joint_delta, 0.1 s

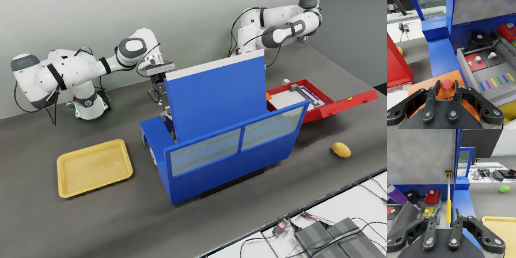R joints -43 76 108 -141 -116 81 96, 475 -193 306, 75 1 -66, 1 -100 0, 42. L joints 61 77 -99 -147 109 105 -77, 471 248 208, 56 -14 -82, -25 -97 0, 42. Camera 1335 -459 1077, -64 29 -71, 41 91 0

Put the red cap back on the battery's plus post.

R500500500500500500500501 L502501499498499501501499
